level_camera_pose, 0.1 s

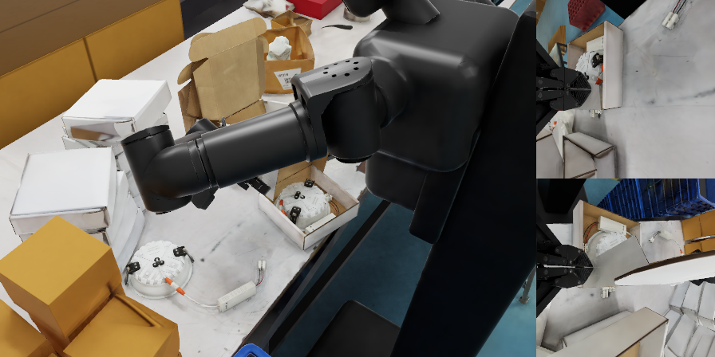R 174 924 1044, -56 71 -43, -61 0 79, 0. L -4 922 906, 44 83 35, -62 -1 79, 0. Camera 1040, 0 70 72, 100 0 0
R544731511444571457439500579000 L499731477544583535438499579000

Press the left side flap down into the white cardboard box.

R546736507444570456438500579000 L503735473545582535439500579000
